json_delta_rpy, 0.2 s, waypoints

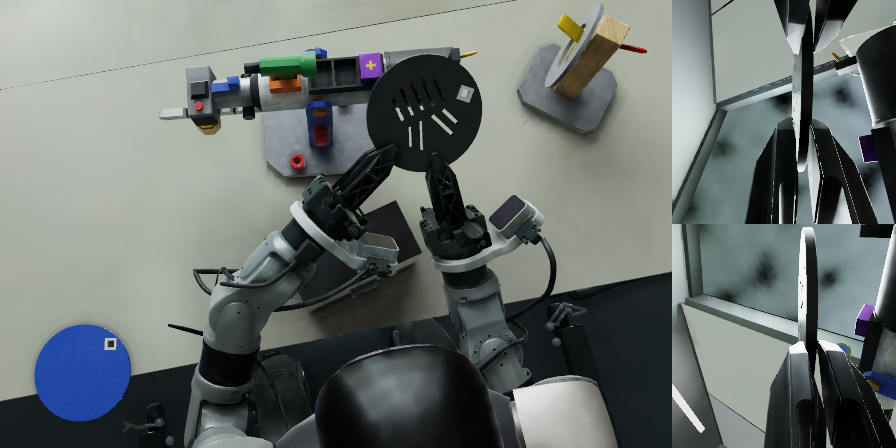R 264 -100 210, 84 11 53, 53 4 -85, 5. L 280 -57 222, 52 -81 28, 52 5 -85, 5. Camera 77 42 933, 20 -4 -98, -21 -98 0

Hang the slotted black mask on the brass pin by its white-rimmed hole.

{"right": {"position": {"x": 0.2, "y": -0.1, "z": 0.0}, "rotation": {"roll": 0.5, "pitch": -0.2, "yaw": 0.0}, "grip": 0.00}, "left": {"position": {"x": 0.0, "y": 0.0, "z": -0.1}, "grip": 0.00}}
